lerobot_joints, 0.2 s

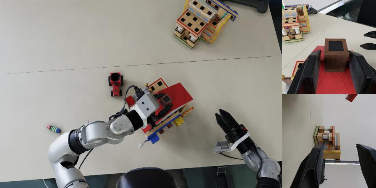R joints 18 -58 -12 14 -48 -50 -29, 255 -258 116, 86 51 -2, 2 1 100, 44. L joints -61 38 -33 -31 -86 49 25, 283 -76 216, 49 -83 -28, -86 -51 0, 36. Camera 69 12 950, 31 -2 -95, -8 -100 0
{"right_j1.pos": 17.8, "right_j2.pos": -58.1, "right_j3.pos": -12.4, "right_j4.pos": 13.6, "right_j5.pos": -47.9, "right_j6.pos": -49.5, "right_j7.pos": -28.9, "right_grip.pos": 53, "left_j1.pos": -60.7, "left_j2.pos": 38.5, "left_j3.pos": -33.3, "left_j4.pos": -30.9, "left_j5.pos": -85.6, "left_j6.pos": 49.0, "left_j7.pos": 25.2, "left_grip.pos": 43}

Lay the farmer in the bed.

{"right_j1.pos": 17.8, "right_j2.pos": -58.1, "right_j3.pos": -12.4, "right_j4.pos": 13.6, "right_j5.pos": -47.9, "right_j6.pos": -49.5, "right_j7.pos": -28.9, "right_grip.pos": 53, "left_j1.pos": -60.6, "left_j2.pos": 38.8, "left_j3.pos": -32.8, "left_j4.pos": -31.6, "left_j5.pos": -86.5, "left_j6.pos": 49.0, "left_j7.pos": 25.8, "left_grip.pos": 45}
